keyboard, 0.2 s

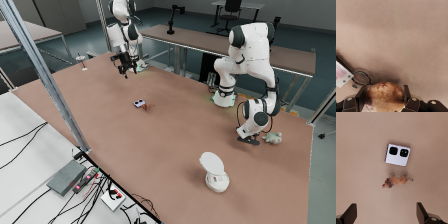R -272 609 1090, 24 95 -19, 62 0 78, 89. L 528 871 752, 18 86 47, -94 0 34, 57. Camera 892, 0 66 75, 100 0 0

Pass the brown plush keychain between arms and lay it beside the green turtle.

L> d1 r1 s1 z32
